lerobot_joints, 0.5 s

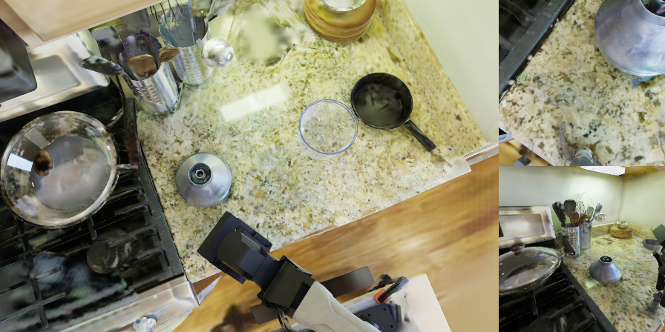R joints 36 79 52 -29 1 1, 255 184 68, 46 32 -83, 58 -82 0, 52. Camera 246 165 903, 22 -7 -97, -33 -94 0
{"j1.pos": 36.1, "j2.pos": 78.6, "j3.pos": 52.2, "j4.pos": -29.3, "j5.pos": 0.6, "j6.pos": 0.8, "grip.pos": 70}

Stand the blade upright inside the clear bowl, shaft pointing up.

{"j1.pos": 36.1, "j2.pos": 81.7, "j3.pos": 52.4, "j4.pos": -27.4, "j5.pos": 0.5, "j6.pos": 0.7, "grip.pos": 70}
